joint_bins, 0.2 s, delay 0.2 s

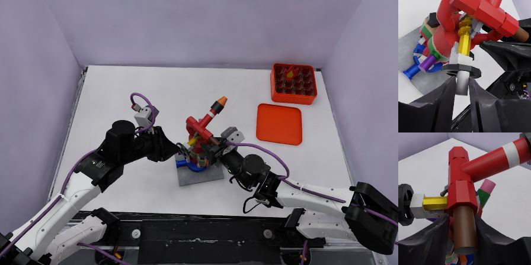R joints 56 68 25 43 16 1, 244 -16 217, 76 65 0, 65 -76 0, 25. L joints -32 51 44 -17 19 -30, 216 87 236, 56 -72 -40, -47 -68 56, 15. Camera -166 15 965, 51 0 -86, 0 -100 0

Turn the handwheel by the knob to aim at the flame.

127 128 128 128 127 128 0 122 138 143 108 114 104 0
